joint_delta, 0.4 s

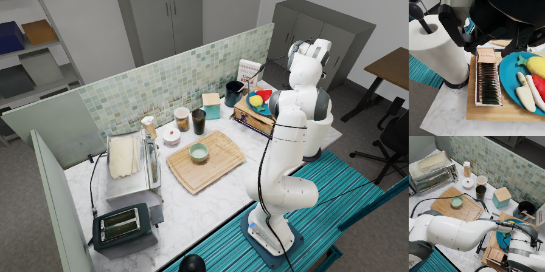R joints -44 40 -24 -65 18 80 8, 353 -517 230, -10 33 -94, 96 28 0, 78. Camera -148 445 1100, 54 -37 -76, -57 -82 0

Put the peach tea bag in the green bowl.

R505500500465501538493499
